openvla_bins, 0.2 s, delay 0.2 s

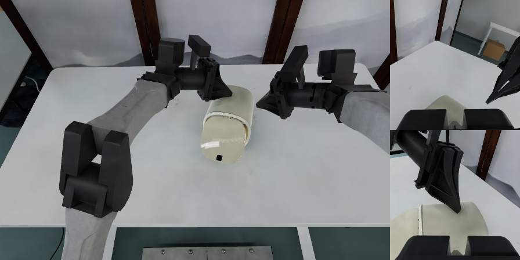R 174 -65 660, -75 -14 64, 52 -72 46, 0. L 93 -101 696, 94 -6 33, 31 56 -77, 0. Camera 644, -2 -59 -80

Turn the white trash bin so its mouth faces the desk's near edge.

128 131 131 125 128 129 0 128 130 131 125 127 127 0
